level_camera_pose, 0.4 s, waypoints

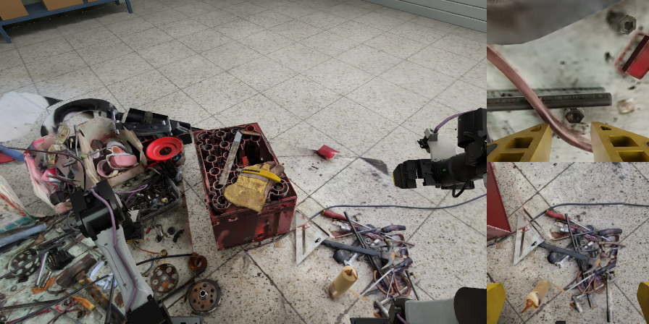R 433 518 406, 0 88 48, 100 0 0, 94. L -456 980 475, 0 100 -2, 98 0 21, 27. Camera 1007, -1 74 67, 100 2 0
R608630351500588548600500500094 L386745369500600498598500521027

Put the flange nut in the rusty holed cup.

L387749369501600498598500521027
